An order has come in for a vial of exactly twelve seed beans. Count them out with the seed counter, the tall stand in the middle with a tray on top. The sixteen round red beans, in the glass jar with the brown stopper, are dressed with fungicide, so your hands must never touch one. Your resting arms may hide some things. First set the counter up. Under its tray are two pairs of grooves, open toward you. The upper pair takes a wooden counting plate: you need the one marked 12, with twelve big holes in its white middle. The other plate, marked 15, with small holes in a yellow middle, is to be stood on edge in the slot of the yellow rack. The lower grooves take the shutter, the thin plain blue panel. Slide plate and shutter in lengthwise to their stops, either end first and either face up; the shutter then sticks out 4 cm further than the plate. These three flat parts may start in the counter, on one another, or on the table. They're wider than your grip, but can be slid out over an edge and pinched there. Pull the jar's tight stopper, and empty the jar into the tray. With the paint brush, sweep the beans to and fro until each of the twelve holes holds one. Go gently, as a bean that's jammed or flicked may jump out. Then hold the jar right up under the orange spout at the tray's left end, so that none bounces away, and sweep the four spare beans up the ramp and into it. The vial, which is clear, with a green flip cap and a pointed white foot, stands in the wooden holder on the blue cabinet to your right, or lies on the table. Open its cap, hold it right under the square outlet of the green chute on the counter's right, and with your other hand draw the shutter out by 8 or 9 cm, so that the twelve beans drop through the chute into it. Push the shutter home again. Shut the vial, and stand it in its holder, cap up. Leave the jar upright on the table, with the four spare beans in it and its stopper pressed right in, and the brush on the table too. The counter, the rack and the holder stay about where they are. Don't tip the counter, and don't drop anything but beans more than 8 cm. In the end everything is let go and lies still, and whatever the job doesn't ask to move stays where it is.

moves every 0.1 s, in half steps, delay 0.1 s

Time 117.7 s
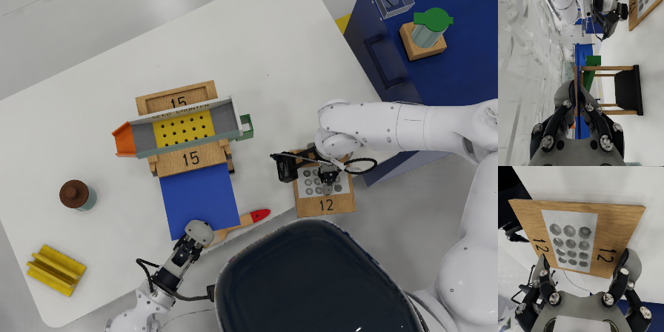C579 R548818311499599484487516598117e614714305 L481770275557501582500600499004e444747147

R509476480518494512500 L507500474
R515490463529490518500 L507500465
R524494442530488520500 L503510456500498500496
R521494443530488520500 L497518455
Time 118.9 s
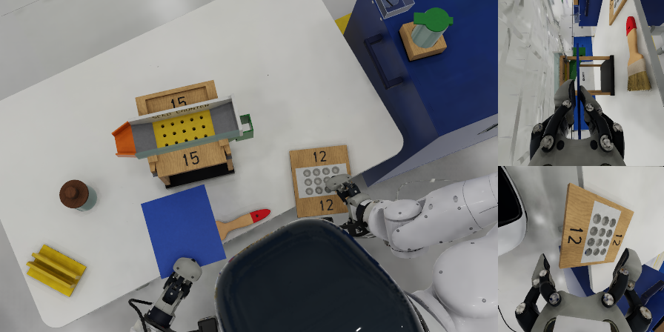C579 R556815293457582539471447580117e637711289 L471788257549501587500600499004e447742138

R512512490529486518500e501526489 L468542479500494500496
R511514488531486519500e498532490 L466540479502494501496
R512514490531486519500 L467540480503494499496
R510516490529486518500 L468542479501492498496
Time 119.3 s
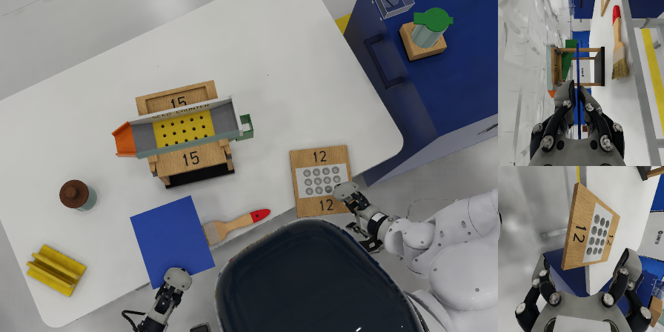C579 R558817291442564550474427563117e636716287 L464797252545501589500600499004e449744139

R511516492530486516500 L469542481500492500496
R509514491530486516500 L469542481502494501496
R509514491531486519500 L467540480502494501496e526526514
R507514490531484519500e509550453 L467542480502494501496e530528516
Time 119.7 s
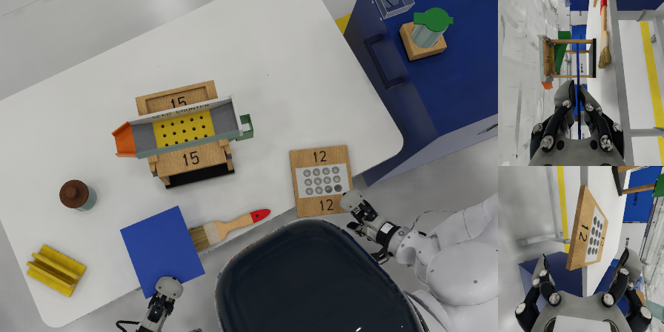C579 R560819289429543556480412543117e635725283 L459807248542501591500600498004e451747142

R509514491532484517500e545546399 L464540483503490499496
R515510497530490516500 L466538484502492501496
R517508502521496511500e544530379 L478522490
R522508505522496510500e537530359 L488520496e522520518
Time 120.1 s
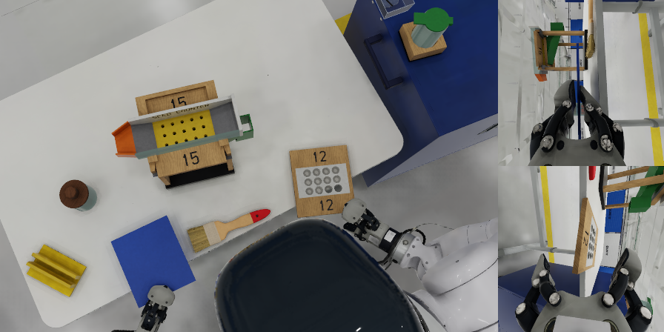C579 R558820286420526554487404526117e639733267 L452815244537501593500600499004e455752145

R526510507520496509500e520532348 L495522502503498499496e528526524
R526510507519498508500e503534350 L489522503
R527510510516500504500e487532368 L489516503
R523506512512504502500 L494510503
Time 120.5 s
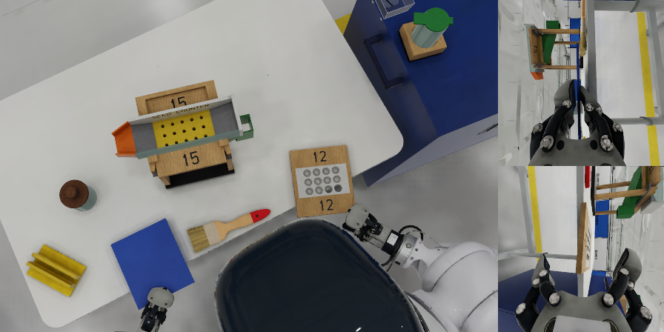C579 R561821284416514552492401515117e640740242 L451820243537501593500600499004e458755149

R512502511513502505500 L498508504e518514517
R507504504516496508500 L500510504e525516518
R512506507516498508500e395562387 L493510505
R518506512518502509500e375564415 L493508505
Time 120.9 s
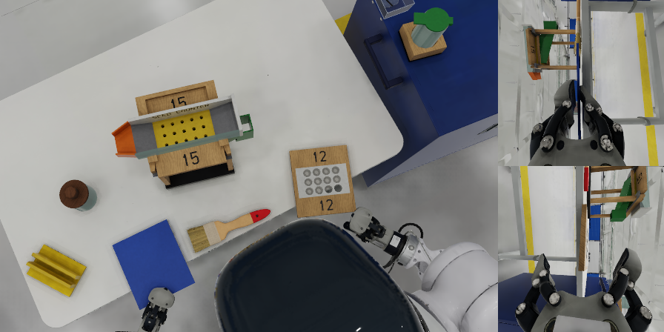C579 R561822283412505548497400505117e630747225 L452823243537501593501600499004e460757153

R516504517512504507500 L495504504
R508502518505506503500 L498500504
R503500511 Le512504502
Le512504502
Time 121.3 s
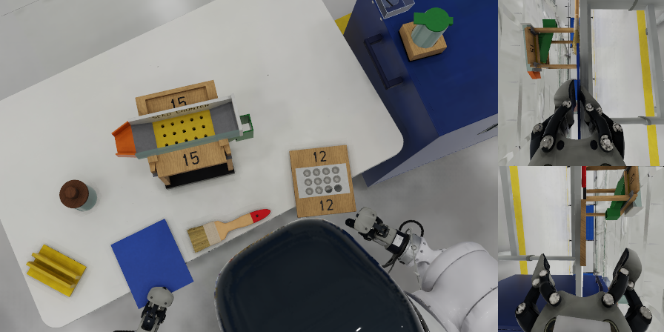C579 R563823284413500549500400501117e618753217 L451823243537500593500600499004e461758154

hold
hold
hold
hold
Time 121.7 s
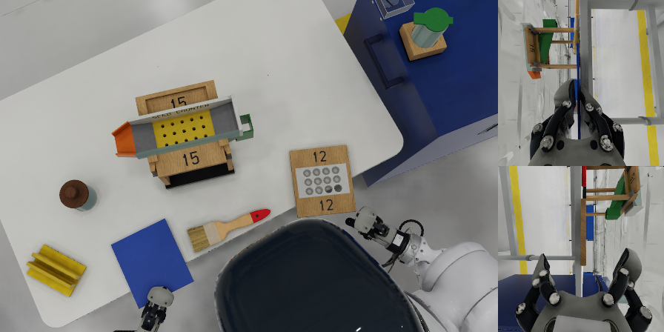C579 R563823285413500550500400500117e618754217 L451823243537500593500600500004e462759155

hold
hold
hold
L499500502500500500536
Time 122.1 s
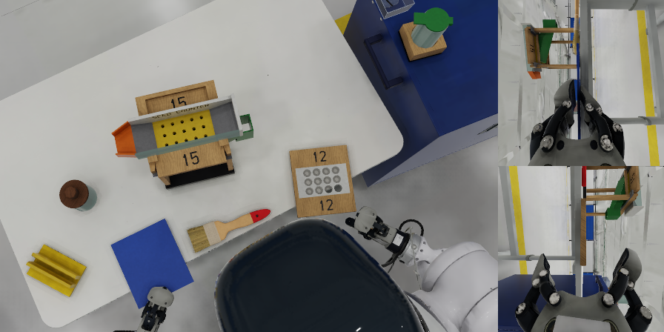C579 R563823285413500549500400500117e618754217 L451823243537500593500600500004e462759155

L499500502500500500536
L499500502500500500528
L499498502500500500509
L500500500
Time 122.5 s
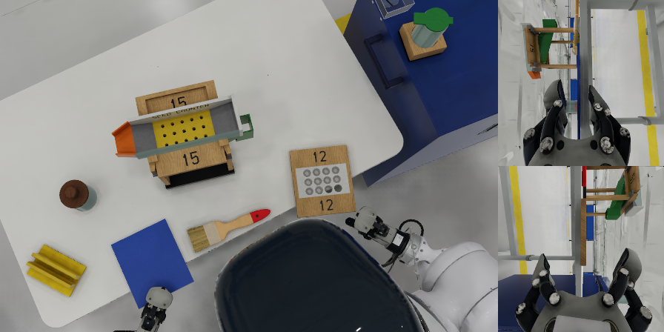C579 R563823285413500549500400500117e618754217 L451823243537500593500600499039e462759154

hold
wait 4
L513500475500484500500
L525500450500468500500
L544482447498470499500
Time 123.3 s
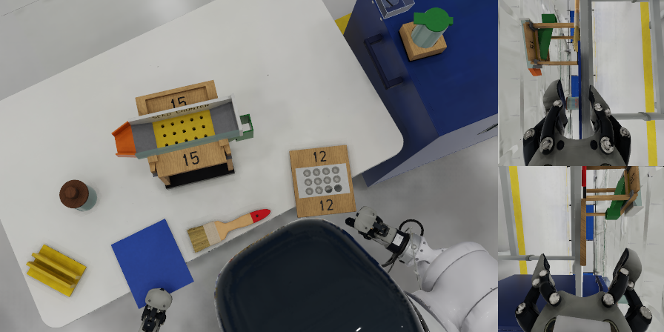C579 R563823285413500549500400500117e618754217 L453823239526500597499600500039e468757149

L545458463498474499500e603468426
L538424505500494500500e574468442
L527406535500510500500
L519392558503516504500
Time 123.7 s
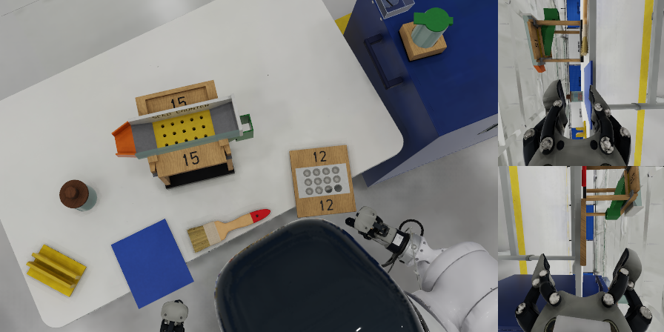C579 R563823285413500549500400500117e618754217 L460811239520502598500600498039e480752137

L523398558503518504500
L521404566504520502500
L519410574501520503500
L517426570501518503500e450504509
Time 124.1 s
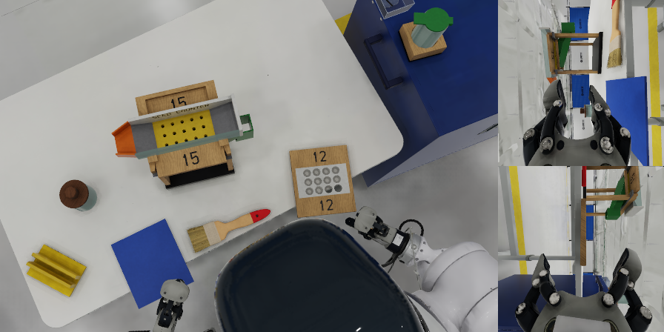C579 R563823285413500549500400500117e618754217 L464793252532503595499600497039e477749134

L512440563504514502500e446506516
L509456559502514501500
L508458561502512501500
L505460564503512499500
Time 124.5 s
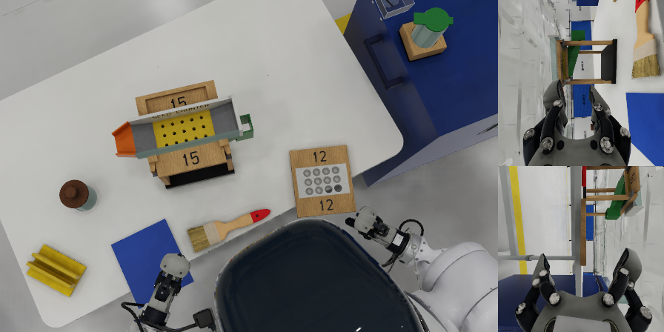C579 R563823285413500549500400500117e618754217 L466784264540503592499600498039e468752139

L504464565503512499500
L500468568502510501500e449516550
L503468567502510501500e447512553
L504472565500512500500
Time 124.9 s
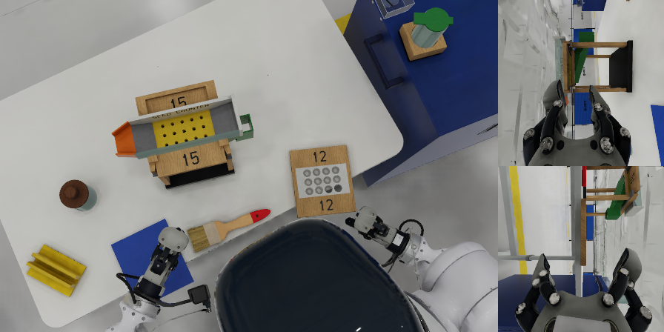C579 R563823285413500549500400500117e618754217 L466777277547501588499600499039e461755149

L501470566500512500500
L501480541502506501500
L502482535503506499500
L504486539500508500500e473502538
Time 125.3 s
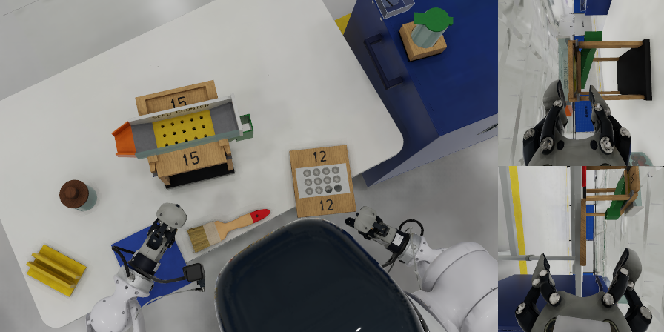C579 R563823285413500549500400500117e618754217 L466773287552501586500600499039e455758158

L500480543500506500500e471500541
L500490525
L501494519500504500500
L503494520
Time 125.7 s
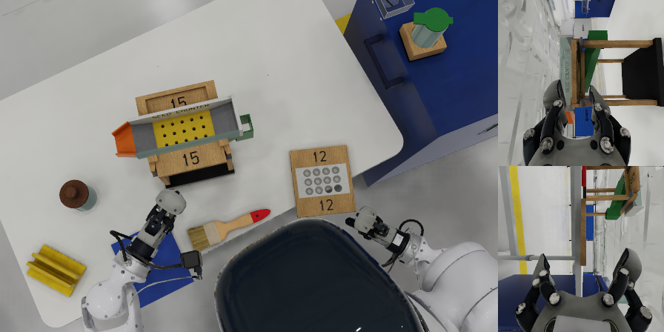C579 R563823285413500549500400500117e618754217 L466770293555501584500600499039e452758164

L502490522
L502492517500504500500
L501494514
L501496514
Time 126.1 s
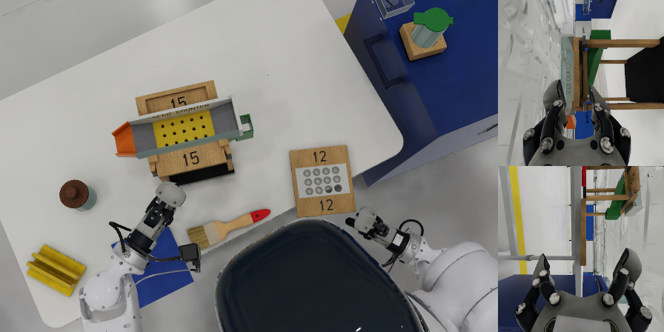C579 R563823285413500549500400500117e618754217 L466768296556500583500600500039e451758168

L504496514
L502496513500504500500e485496515
L502496508e485496510
hold
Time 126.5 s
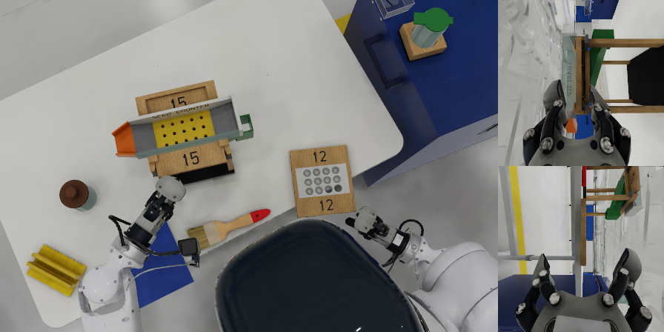C579 R563823285413500549500400500116e618754217 L466767299557500582500600500039e450758170

hold
hold
hold
R483500507500500500460 L511502517
R471500512500498500460 L518502530
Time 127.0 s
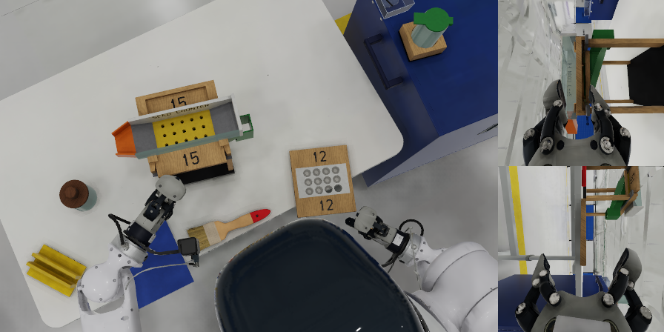C579 R562823285413501549500400501104e617754217 L467768300557501582499600500039e449758172

R468496517502498501460 L522498532
R477496513502498501460e472512497 L516498525
R481498510499498502464e470512493 L514500521
R488498514500502500478 L511500517
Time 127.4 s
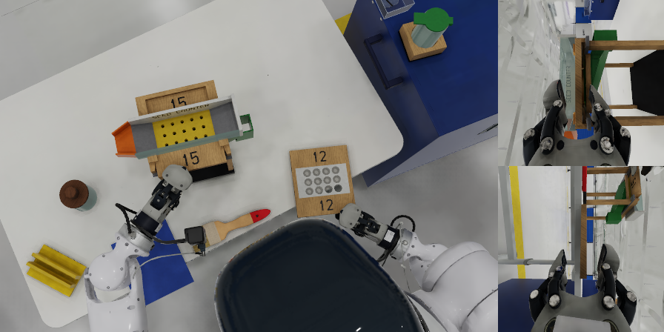C579 R557823287412500547500400500044e614756217 L470768305557500582500600500039e450759176

R489498512500502500493 L510500515
R488498510 L511500513e491496509
R489498508 L511500513e488494510
R489498508 L510502512
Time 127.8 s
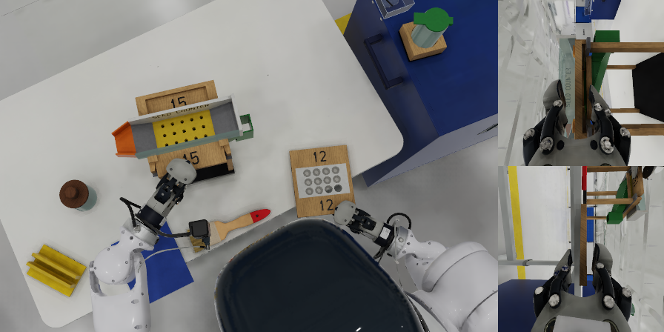C579 R555823289412500548500400500037e611757216 L472767308557500582500600500039e450759178

R489500508e479508498 L508500511
R493500505e481506497 L503500506
R499498506
hold
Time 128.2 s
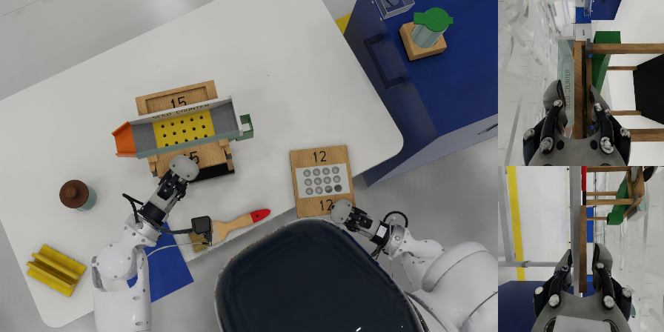C579 R553823290412500548500400500037e609758216 L473768309557500582500600500039e449759179

hold
hold
R500500500500500500463 L502500501500500500460
R500500500500500500463 L502500501500500500460
R500500500500500500477 L500500500500500500474
